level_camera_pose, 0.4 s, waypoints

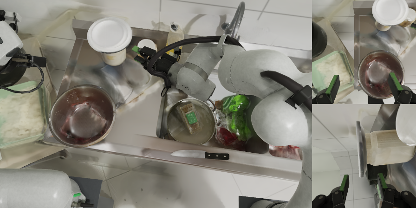R -64 886 590, -82 9 56, 6 100 -6, 58. L -358 645 402, 5 87 50, 99 1 -11, 91. Camera 1343, 2 92 38, 100 -2 0
R484722397418509556506600494058 L411661351505587550599501489091

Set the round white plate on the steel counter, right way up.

R480724402420504559504600497058 L410661351505587550599501489091
